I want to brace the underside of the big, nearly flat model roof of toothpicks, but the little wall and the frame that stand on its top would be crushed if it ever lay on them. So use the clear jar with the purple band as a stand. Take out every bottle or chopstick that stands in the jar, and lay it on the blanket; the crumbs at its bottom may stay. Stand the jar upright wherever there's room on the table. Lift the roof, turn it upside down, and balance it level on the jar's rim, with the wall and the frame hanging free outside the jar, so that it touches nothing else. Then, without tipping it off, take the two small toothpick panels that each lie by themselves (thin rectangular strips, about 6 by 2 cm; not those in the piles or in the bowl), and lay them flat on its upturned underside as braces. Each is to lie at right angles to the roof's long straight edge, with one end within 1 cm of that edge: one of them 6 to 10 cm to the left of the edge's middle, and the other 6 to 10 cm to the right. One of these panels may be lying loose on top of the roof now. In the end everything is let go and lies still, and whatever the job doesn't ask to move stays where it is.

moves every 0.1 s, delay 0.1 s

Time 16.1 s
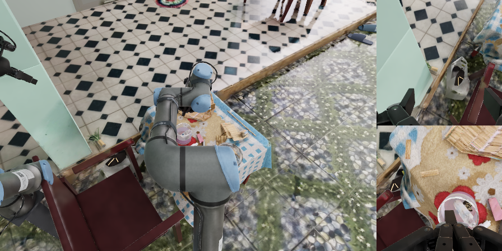C551 R493729451473596512596527496000 L331669447522587543590499457088

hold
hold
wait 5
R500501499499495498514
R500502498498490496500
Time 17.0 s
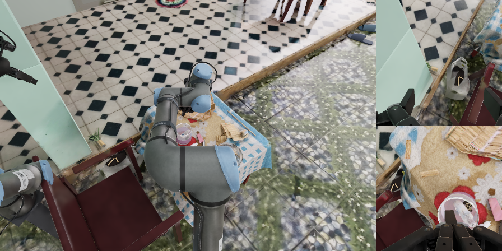C551 R492729451473596511596527497000 L331669447522587543590499457088

R500504496497481493511
R500507495497476491500
R500509493496468488509
R500511493495464486511
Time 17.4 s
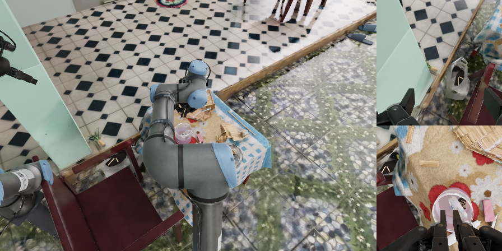C551 R492730449480598503596519519012 L331669447522587543590499457088

R500512492494460485519
R500512492494460485508
R500513492494461486507
R501515493495463486500
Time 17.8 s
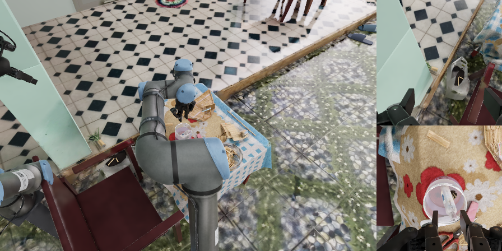C551 R492734446498600492582506557031 L331669447522587543590499457088

R502520493496472489500
R503524493497479492500
R504521496498490496500
R504520497499495498500
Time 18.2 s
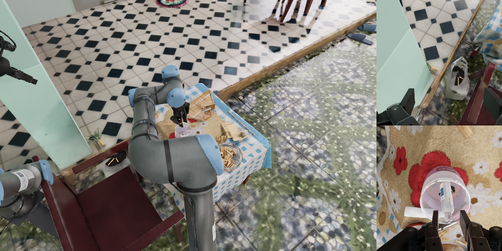C551 R493740444516598489555500584031 L331669447522587543590499457088

R503513499
R502508499
R501502500
hold
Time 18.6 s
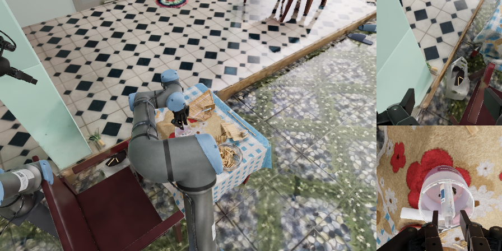C551 R493745443518598489551500586031 L331669447522587543590499457088

hold
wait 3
R502507499
R503515499
R505521498
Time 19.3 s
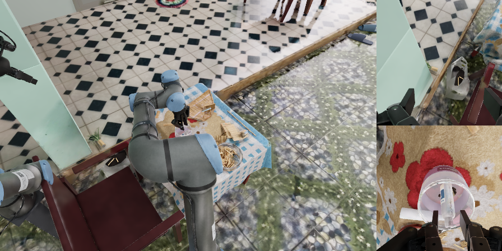C551 R494747443518598489551500586031 L331669447522587543590499457088

R504521498
R504518497
R503516498
R503513498
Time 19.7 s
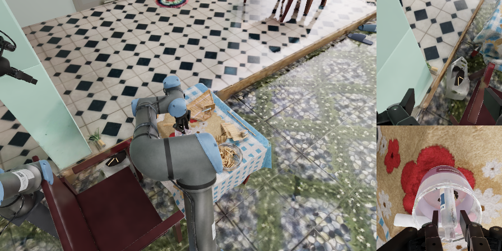C551 R495754442518598489551500586031 L331669447522587543590499457088

R502512499
R501507499
R500504500
hold
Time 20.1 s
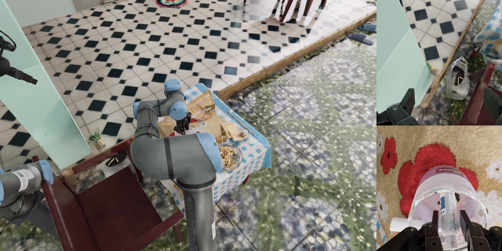C551 R496757442518598489551500586031 L331669447522587543590499457088

hold
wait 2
R500500500500500500469
R500500499500500500469
R500500499500500500471
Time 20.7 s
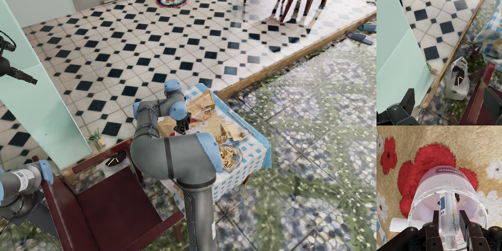C551 R496757442518598489551500586025 L331669447522587543590499457088

R500500500500500500481
R500499500500500500481
R500499500500500500481
R499491501
R497482502
R496469503
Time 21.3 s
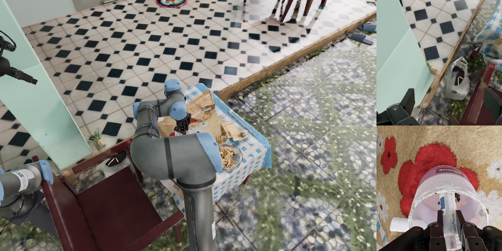C551 R496757442518598489551500586019 L331669447522587543590499457088

R496462503
R497453502
R497448502
R497455502
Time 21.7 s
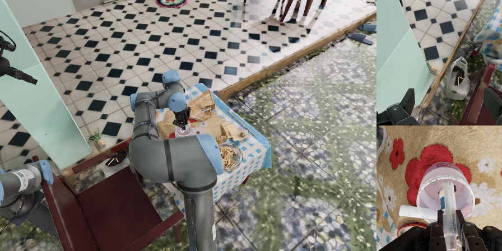C551 R495743442518598488551501586019 L331669447522587543590499457088

R498466502
R498483501
R499491500
R499497500
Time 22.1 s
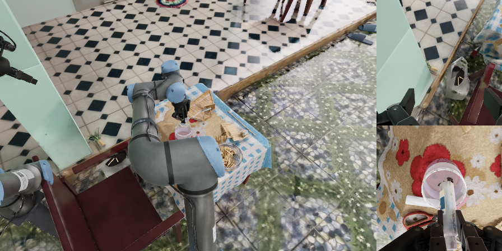C551 R495733443518598489551500586019 L331669447522587543590499457088

R499497500
R499498500
R499498500
R499498500
R499497500
R499497500
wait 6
R504501503503500505490
R508503505506500509490
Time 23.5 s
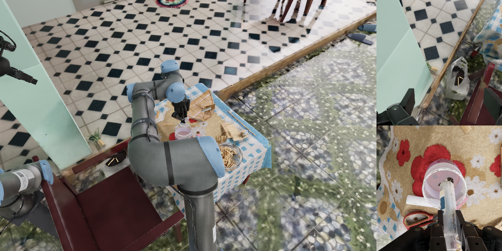C551 R494732443518598489551500586019 L331669447522587543590499457088

R517506510510500518490
R522507513513500523490
R528508516517500529490
R530509517519500532490
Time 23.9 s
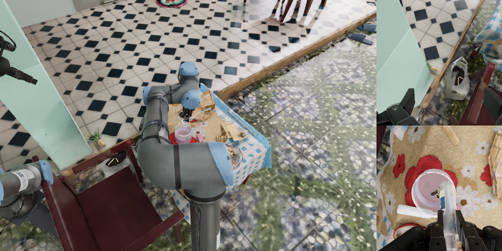C551 R499734446499600500551501586019 L331669447522587543590499457088

R532511518520500533490
R533514518519500534490
R531525517518500531490
R530534516516500529490
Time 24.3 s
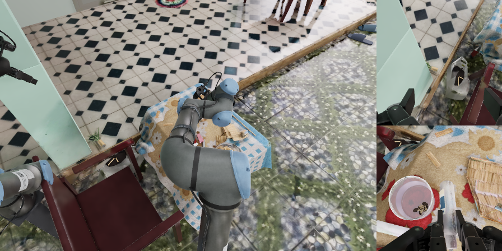C551 R510736453460588524551500586019 L331669447522587543590499457088

R522547512511500519490
R517553507506500510490
R509551504502500503490
R507548502
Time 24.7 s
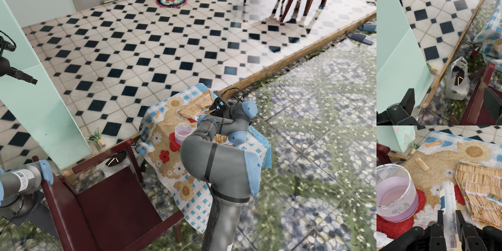C551 R519752458438569537551500586019 L331669447522587543590499457088

R503535501
R503525501
R502516500
R501516499
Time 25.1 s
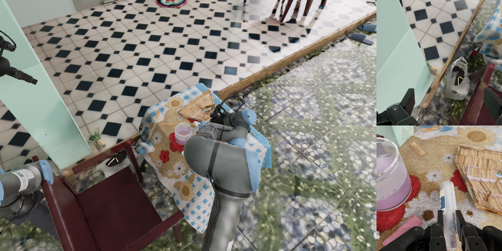C551 R520763458437568537551500586019 L331669447522587543590499457088

R501510499
R501506499
R501503499
R500503499
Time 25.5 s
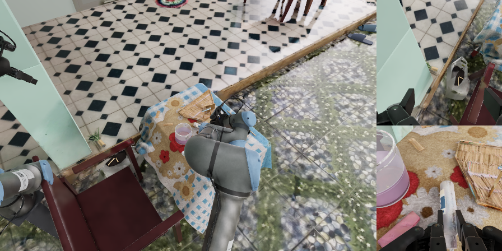C551 R520766458437568537551500586019 L331669447522587543590499457088

R500503499
R500503499
R501503499
R501503499
R500503499
R500502499
R500502499
R500502499
R500502499
R500502499
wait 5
R501500500500500500515 L512504498498503495462
R501500500500500500515 L525508495497506490462
R500500500500500500515 L537513493496509485463
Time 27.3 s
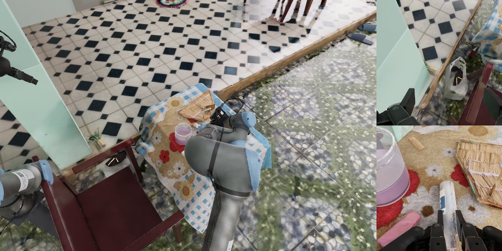C551 R520767458437568537551500586019 L332669446523587543590498456087

R500500501500500500507 L540515493495509483480
R503490499 L544516492495510481500
R506481497 L547516492495510479500
R511465495499502499500 L551517492495511477500
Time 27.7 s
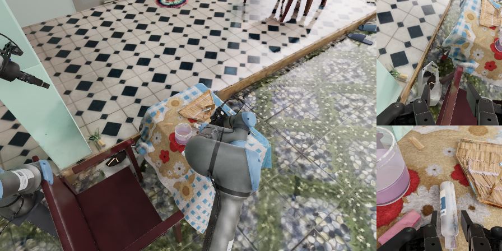C551 R521766458437568537551501586034 L348674443549581532580474446050

R514456495499504499500 L552518493495511476500
R513457503495516498500 L554519493495511474500
R510464511492527497500 L556520493495510473500
R505476521488539496500 L557520494494510471500
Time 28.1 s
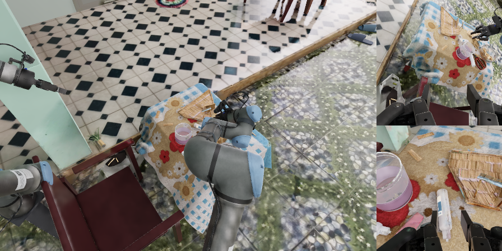C551 R525753457443571541561503579034 L367681441575563519559448438050

R502481524488542495500 L558521495494510471500
R500487527487545495500 L558521496493509471500
R499489526487544495500 L559521496493509472500
R499490526487545495500 L558522498491507472500
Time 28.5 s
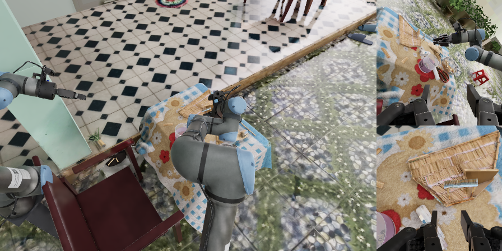C551 R526747466473581551593508536034 L389688439594533505529427438050

R498489527487544495500 L558522499490506472500
R498489527487544495500 L556523501487504474500
R498489526487544495500 L556523502487503476500
R498492525487544495500 L554523504486500480500
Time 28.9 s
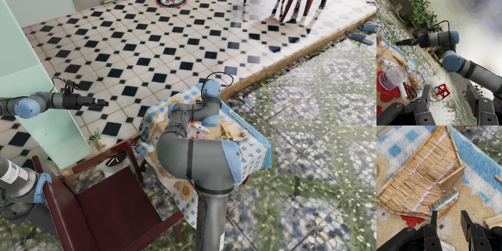C551 R526744475506590542598503480034 L410696439600499496497415448050

R498492526487544495500 L553523504485498482500
R500497527487542495500 L551522507484495486500
R501500528488540496500 L550523508483494488500
R505509527491529497500 L548522510484492492500
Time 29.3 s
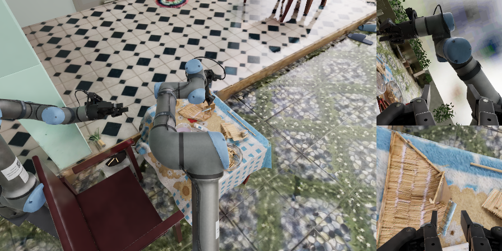C551 R526742484528595517573490432034 L429704441597477502479409465050

R508516526495519498500 L547523511485491494500
R509520520498507499500 L544522512486490498500
R510517516499503499500 L543522512486489500500
R506510508 L539521512487488503500
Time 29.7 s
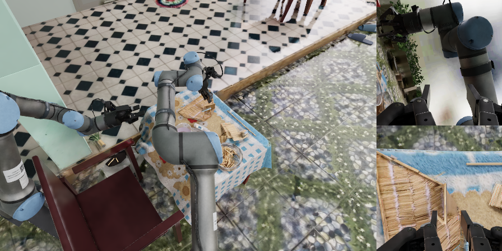C551 R528747493533594504555484418034 L444712444595472516476405478050

R503503504 L538521512488488504500
L534519513490489507500
L532519513491489508500
L529517512492490509500
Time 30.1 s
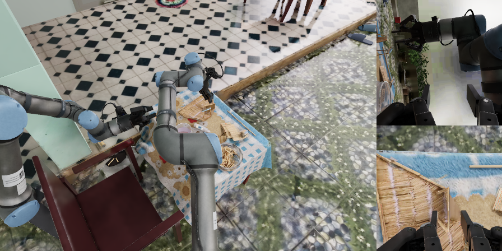C551 R529750495533594503555483418034 L459720449592483536485402492050

L527517511493490509500
L523514511495491509500
L521513510496492509500
L513508506498495505500
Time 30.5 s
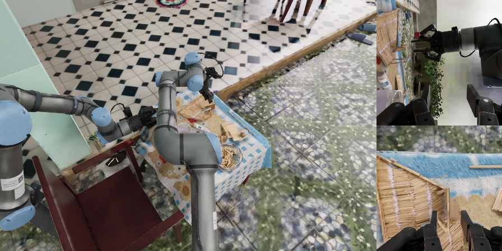C551 R529750495533594503555483418034 L468726453588496548497400499050

L506504502499498502500
hold
hold
hold
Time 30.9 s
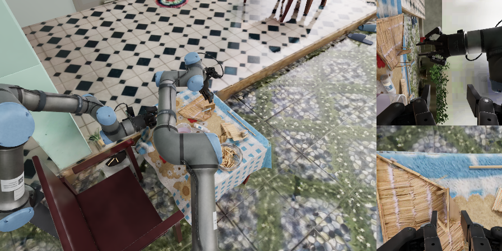C551 R529750495533594503555483418034 L470727455586500551500400500050

R503507501
R506514501
R508520502
R508523501
R507522501
R507522500
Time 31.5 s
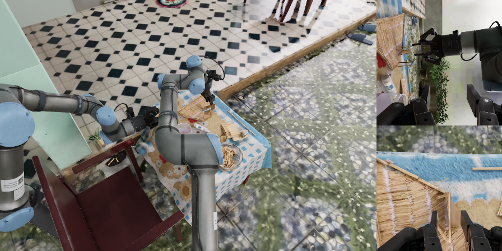C551 R532756495533594503555483418034 L470727454586500551500400500050

R506519500
R506518500
R503512500
R501507499
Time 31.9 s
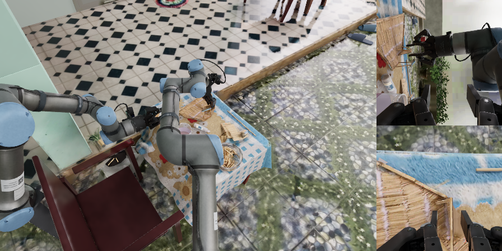C551 R534761496533594503555483418034 L470727454586500551500400500050

R500503499
R500503499
hold
hold
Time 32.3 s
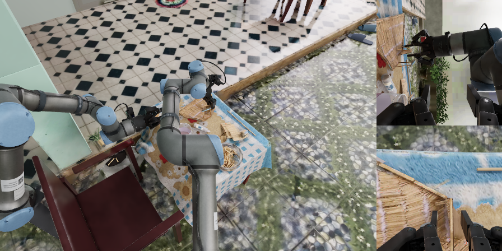C551 R534762495533594503555483418034 L470727454586500551500400500050

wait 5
R500499500500500500466
R500499500500500500466
R500499500500500500468
R500499500500500500485
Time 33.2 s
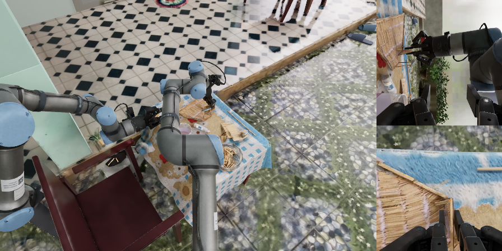C551 R534763495533594503555483418012 L470727454586500551500400500050

R500499500500500500490
R500499500500500500490
R500499500500500500490
hold
R500491500
R499482499
